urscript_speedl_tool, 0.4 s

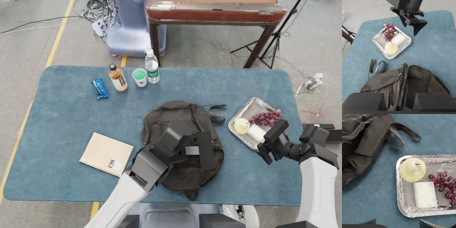R 394 754 163, -35 80 48, 74 -8 66, 73. L 77 613 137, 72 65 27, 11 27 -96, 8. Camera 878, 0 92 38, 100 0 0

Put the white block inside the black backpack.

speedl(in_tool([-0.034, 0.111, -0.007, 0.04, -0.01, 0.28]), a=5) # right
rq_move(2) # right
speedl(in_tool([0.000, 0.000, 0.000, 0.00, 0.00, 0.00]), a=5) # left
rq_move(243) # left
